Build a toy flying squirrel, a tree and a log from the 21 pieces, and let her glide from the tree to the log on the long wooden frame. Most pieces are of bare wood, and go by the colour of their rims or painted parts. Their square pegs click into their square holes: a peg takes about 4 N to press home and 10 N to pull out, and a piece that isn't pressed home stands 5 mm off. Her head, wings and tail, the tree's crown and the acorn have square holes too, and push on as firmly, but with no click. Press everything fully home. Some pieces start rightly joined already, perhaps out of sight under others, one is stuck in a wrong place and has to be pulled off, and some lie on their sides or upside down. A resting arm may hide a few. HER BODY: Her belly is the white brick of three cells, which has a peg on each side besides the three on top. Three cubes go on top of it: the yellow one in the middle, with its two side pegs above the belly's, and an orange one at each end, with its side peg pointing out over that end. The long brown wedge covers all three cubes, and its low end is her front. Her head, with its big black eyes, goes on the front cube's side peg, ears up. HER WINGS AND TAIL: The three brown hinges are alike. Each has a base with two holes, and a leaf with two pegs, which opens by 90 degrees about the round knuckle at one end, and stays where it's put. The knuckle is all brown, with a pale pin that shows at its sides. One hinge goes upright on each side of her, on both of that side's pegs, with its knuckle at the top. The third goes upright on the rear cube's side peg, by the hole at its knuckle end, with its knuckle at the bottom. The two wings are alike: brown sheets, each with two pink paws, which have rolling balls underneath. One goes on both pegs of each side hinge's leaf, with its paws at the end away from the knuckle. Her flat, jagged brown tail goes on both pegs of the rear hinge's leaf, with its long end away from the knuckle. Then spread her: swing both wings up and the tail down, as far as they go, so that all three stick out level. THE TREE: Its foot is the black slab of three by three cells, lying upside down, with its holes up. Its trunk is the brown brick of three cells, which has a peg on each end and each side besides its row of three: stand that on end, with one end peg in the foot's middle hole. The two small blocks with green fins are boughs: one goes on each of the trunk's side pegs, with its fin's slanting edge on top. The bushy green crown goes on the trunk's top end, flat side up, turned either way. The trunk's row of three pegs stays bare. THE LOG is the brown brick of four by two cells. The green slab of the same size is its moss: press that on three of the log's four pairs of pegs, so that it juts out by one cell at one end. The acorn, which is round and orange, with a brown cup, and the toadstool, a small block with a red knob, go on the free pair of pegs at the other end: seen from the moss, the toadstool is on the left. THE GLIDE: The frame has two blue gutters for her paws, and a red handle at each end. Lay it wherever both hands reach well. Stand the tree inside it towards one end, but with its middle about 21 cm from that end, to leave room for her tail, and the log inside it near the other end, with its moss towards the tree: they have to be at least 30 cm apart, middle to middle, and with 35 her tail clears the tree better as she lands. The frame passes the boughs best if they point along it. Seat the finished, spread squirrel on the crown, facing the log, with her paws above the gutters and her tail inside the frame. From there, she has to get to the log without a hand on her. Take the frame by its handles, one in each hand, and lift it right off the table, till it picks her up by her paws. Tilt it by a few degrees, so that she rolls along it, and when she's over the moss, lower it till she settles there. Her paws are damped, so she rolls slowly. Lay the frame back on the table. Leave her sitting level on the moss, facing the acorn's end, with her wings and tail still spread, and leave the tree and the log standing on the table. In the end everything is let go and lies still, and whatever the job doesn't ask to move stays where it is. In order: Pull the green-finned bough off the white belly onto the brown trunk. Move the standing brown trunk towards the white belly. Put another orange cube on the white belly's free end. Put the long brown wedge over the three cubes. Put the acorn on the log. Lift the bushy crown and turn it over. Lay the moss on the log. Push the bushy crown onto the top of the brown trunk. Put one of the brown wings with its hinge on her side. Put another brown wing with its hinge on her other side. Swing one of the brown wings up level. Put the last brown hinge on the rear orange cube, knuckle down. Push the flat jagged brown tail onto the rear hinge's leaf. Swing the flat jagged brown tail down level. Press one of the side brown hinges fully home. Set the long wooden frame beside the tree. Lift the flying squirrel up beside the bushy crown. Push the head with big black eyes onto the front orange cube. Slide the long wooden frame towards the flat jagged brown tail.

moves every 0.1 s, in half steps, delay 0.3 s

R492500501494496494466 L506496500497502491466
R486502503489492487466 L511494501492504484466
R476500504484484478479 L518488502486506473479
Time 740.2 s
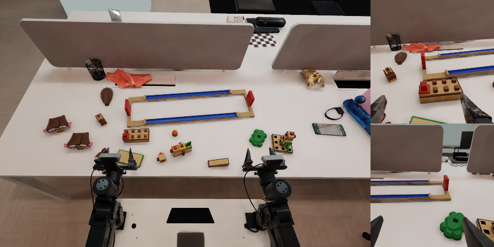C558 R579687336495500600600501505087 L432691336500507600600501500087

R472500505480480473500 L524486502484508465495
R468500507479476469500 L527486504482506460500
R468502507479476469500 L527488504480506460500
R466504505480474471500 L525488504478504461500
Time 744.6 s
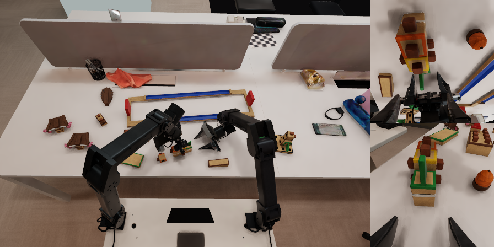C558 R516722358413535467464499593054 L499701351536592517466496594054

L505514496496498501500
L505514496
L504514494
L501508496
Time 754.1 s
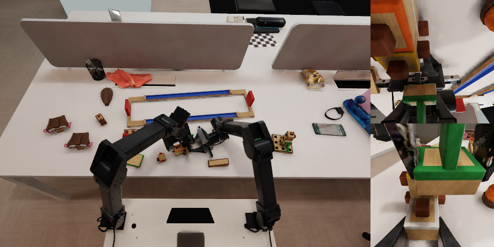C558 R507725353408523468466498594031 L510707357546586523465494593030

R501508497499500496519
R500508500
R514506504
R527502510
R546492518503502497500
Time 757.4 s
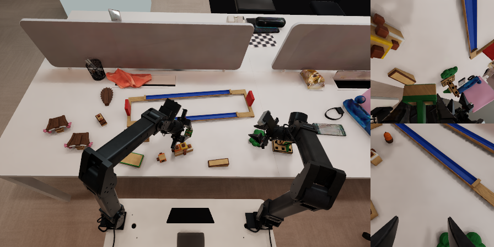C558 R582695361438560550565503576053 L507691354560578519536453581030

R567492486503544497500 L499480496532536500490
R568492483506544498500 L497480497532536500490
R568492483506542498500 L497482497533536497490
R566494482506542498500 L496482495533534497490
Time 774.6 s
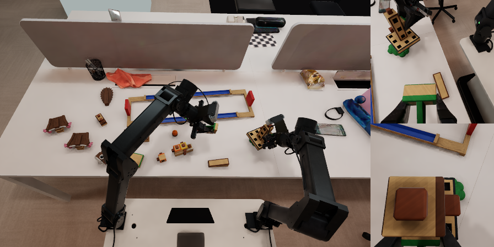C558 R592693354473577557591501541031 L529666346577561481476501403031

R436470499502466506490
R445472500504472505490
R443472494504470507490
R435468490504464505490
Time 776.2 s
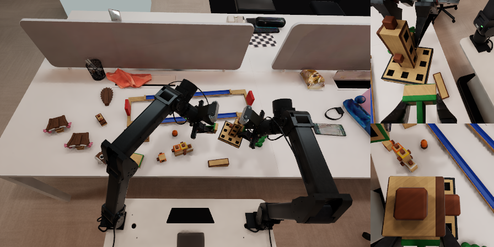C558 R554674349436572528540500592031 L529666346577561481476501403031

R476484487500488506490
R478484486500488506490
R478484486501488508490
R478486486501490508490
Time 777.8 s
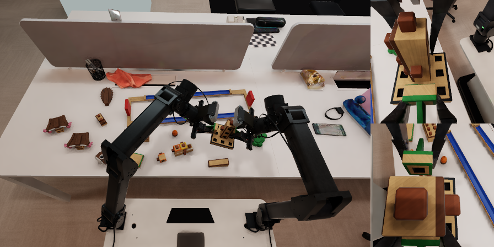C558 R545669344429568518524500597031 L529666346577561481476501403031

hold
hold
L501494504501498502490
L504490507503498503490
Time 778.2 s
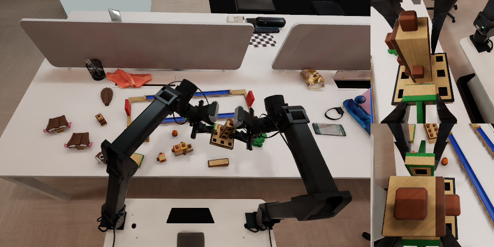C558 R545668344428567517523500597031 L529666346577561481476501403031

L507494502
L511502494
L510504492
L509504495
L508502497
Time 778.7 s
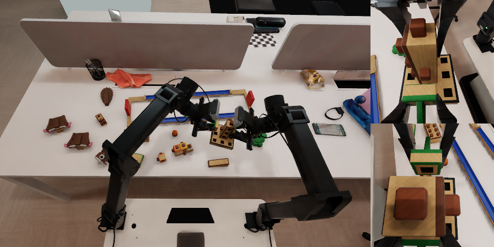C558 R545668344428567517523500597031 L530665347577562484477502403031

L508502497
L507502496
L505500496
L508502497
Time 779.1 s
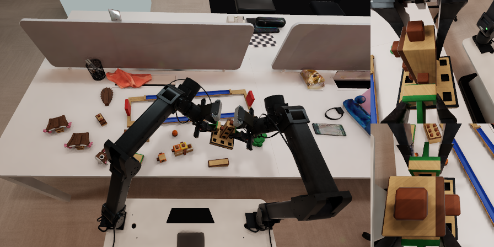C558 R545668344428567517523500597031 L532665347577562483477502403031

L508502497
L508502497
L507500496
R496498499 L513500494
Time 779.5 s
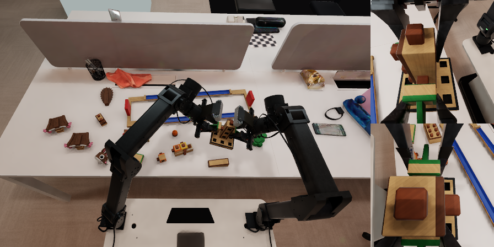C558 R545668344428567517523500597031 L532666347577562483477502403031

R492494501501498504490 L516500490499504498490
R487490500502496506490 L523498488501506496490
R483486500503494509490 L530496481500508494490
R478484499504494511490 L531494479499508492490
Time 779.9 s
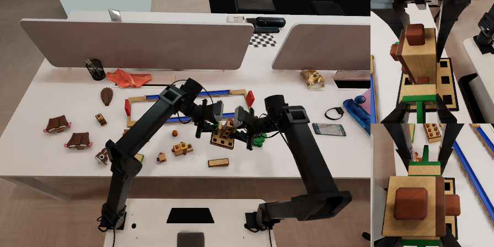C558 R546668344429568518524500597031 L533666347576563484478502402031

R477482500504494511490 L527494480499508492490
R478482499504494511490 L519494483497508492490
R478484499504494511490 L518494483498506494490
R478484499504494511490 L518494483498506494490
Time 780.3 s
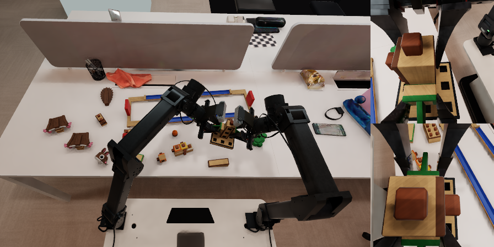C558 R545668345429568518523499597031 L535666346577562483477502403031

R478482499504494511490 L518494483498506494490
R485488499503494509490 L513496487498506494490
R489492498501496508490 L508496491499504496490
R493494498499498504490 L504498494497502499490
R493496498 L504498494
R495498498 L501498496
R497500497499500503490 L499500496497500499490
R497500497
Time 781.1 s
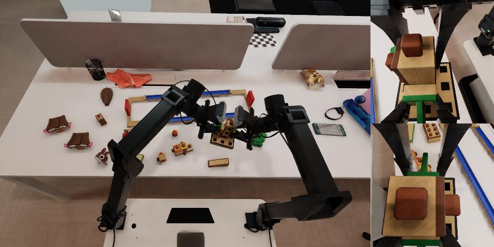C558 R545668345429568518523499597031 L535666346577562483477502403031

R497498497
R496496499 L499496498
R496496499
R496496499
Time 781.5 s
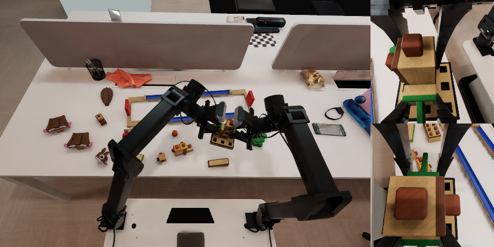C558 R545669344429568518524499597031 L535666346577562483477501403031

R496498499
R496498499
R497498499
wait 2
L499500498500500500524
R500500500 L499502498499500503524
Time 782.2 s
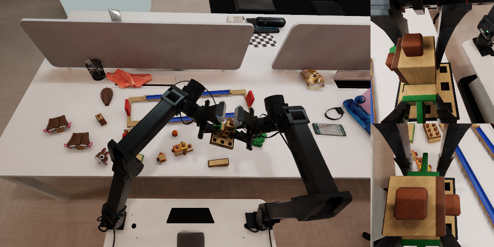C558 R545668344429568518523499597031 L535666346577562483477501403031

L499502498501500502519
R510508503499504492490 L499504498
R510510503499504492490 L486496503
R508508504500502494490 L475484507
R505504502 L455472509
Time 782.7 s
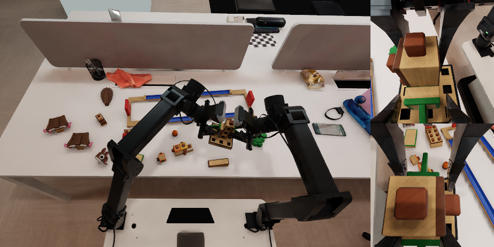C558 R544667344426565517523500597031 L535666346577562482478500403052

R504502501 L443468511
L431486509510504509500
L424510507517506518500
L446516504514504516500
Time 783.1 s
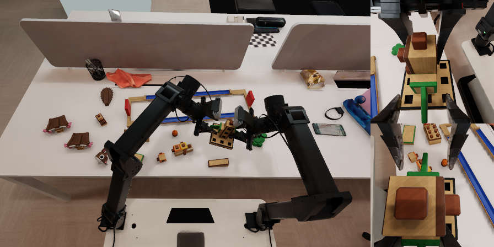C558 R545668344428567518523500597031 L528659348577561484479502402052

R493516523499496496490 L450528502520506521500
R488530546498492494490 L445546500526510525500
R491526537501494496490 L456538502520508521500
R490526537503492497490 L464530506518508517500
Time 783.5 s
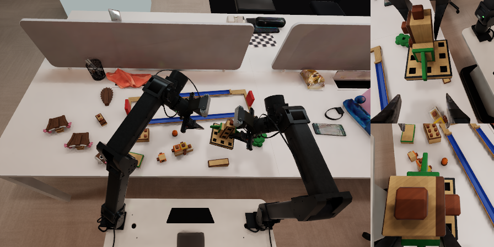C558 R545669345428568517523500597031 L518661349572568487476507403052

R484532546503488497490 L465534502519510519500
R480546558501486496490 L460540499520510523500
R488532538501490496490 L471526502516508516500
R487532536503490497490 L470526500516510516500
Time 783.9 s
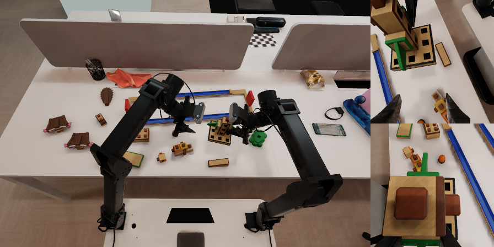C558 R543675354430570512517501598031 L510667348563577492470514406052

R485540541503488497490 L465534497517512518500
R480554547502488495490 L459540497518512521500
R486536532501492496490 L472528499514510516500
R484536529503490497490 L472526499514510516500
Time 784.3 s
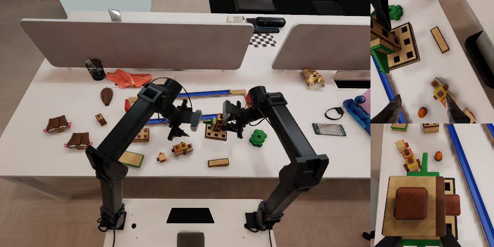C558 R540683362431572507511501599031 L505673347555583495463519409052

R484546533501488497490 L467532496513512521500
R481562538501488496490 L462538494515514525500
R488542525501492496490 L473528495512512517500
R486540522503492497490 L473528495512514517500
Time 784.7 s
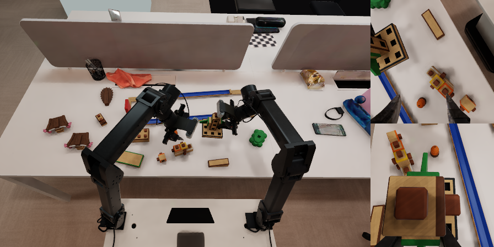C558 R538691368433574503505500600031 L500677346548588498457522413052

R484552522502490499490 L468534492513516521500
R483566525501490497490 L463540490515516525500
R488558515501492497490 L459546486516520528500
R491544510502494499490 L455550486517524532500
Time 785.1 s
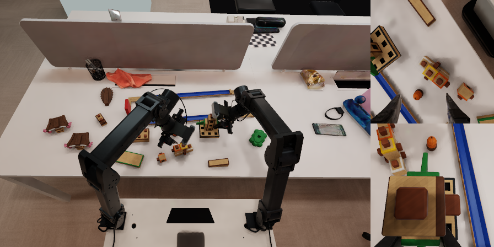C558 R535703374434576499499501600031 L494684345538593501447523418052

R495522504 L452552485518528534500
R497510499 L451552485518530534500
L453548486518530534500
L455548486516530535500
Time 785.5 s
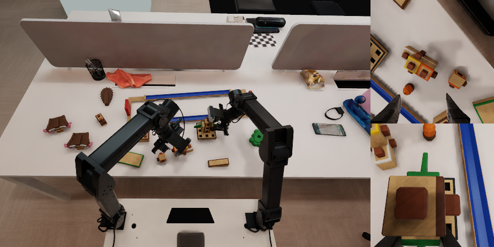C558 R533713377436576496495501600031 L487693341522597506433520428052

L459546486516530535500
L461544486516530535500
L475526494512520523500
L480524498511516520500
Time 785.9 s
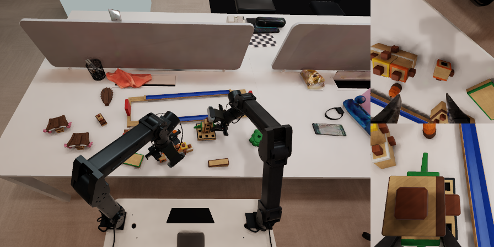C558 R533713377436576496495501600031 L480702337505599512419512443052

L481528500509516520500
L480532498507516521500
L483526500508514518500
L487516500505508513500
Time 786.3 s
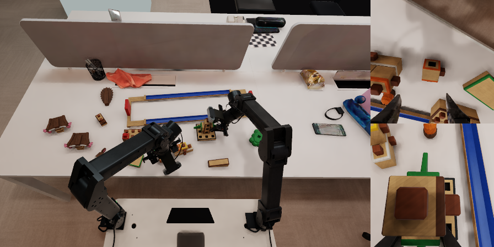C558 R533713376436576496495501600031 L477707335497598518413507452052

L489512504503506509500
L489514504503504508500
L487518505501504510500
L487518505501504510500
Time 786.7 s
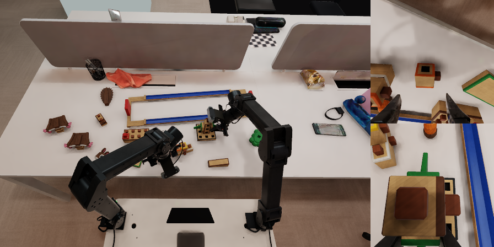C558 R533713376436576496495501600031 L476711335493597522410503458052

L487520505501504508500
L489518504501502508500
L489510504501502508500
L488506502501502508500
